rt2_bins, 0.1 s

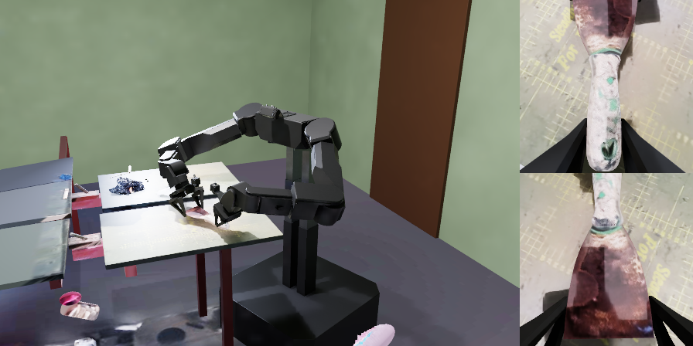R 580 -33 38, -3 55 -83, 100 4 0, 78. L 573 125 42, 2 -55 -83, -100 -5 1, 32. Base. Camera 1550 1339 794, -65 -68 -34, -72 69 0

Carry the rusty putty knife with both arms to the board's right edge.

0 128 125 128 127 128 127 70 128 126 128 129 128 127 188 128 128 128
